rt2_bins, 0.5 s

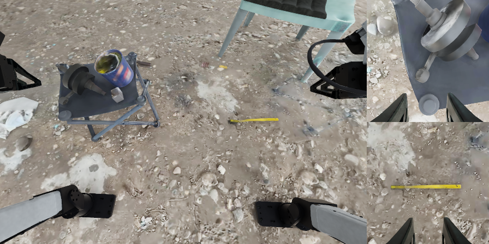R 301 -329 299, 50 12 -86, 14 -99 -6, 26. L 285 413 300, 52 1 -86, 16 -98 8, 36. Camera 54 5 573, 45 2 -90, 4 -100 0

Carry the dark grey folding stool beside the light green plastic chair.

0 141 168 116 169 123 132 186 133 142 118 95 110 160 161
